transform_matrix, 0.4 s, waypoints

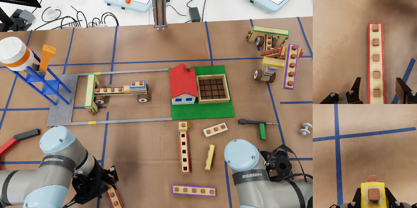R 257 -349 52, -7 -49 -87, -99 13 1, 32. L 204 194 63, -37 -20 -91, -47 88 -1, 52. Camera 192 -19 828, 41 5 -91, 0 -100 -5
right matrix: -0.105 -0.992 -0.069 0.257 -0.864 0.126 -0.487 -0.349 0.492 0.008 -0.870 0.052; gripper: 0.032
left matrix: -0.803 -0.468 -0.370 0.204 -0.423 0.884 -0.202 0.194 0.421 -0.005 -0.907 0.063; gripper: 0.052

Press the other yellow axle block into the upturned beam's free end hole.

right matrix: -0.079 -0.997 -0.025 0.265 -0.997 0.079 0.001 -0.261 0.001 0.025 -1.000 0.074; gripper: 0.000
left matrix: -0.802 -0.469 -0.369 0.204 -0.423 0.883 -0.202 0.194 0.421 -0.006 -0.907 0.063
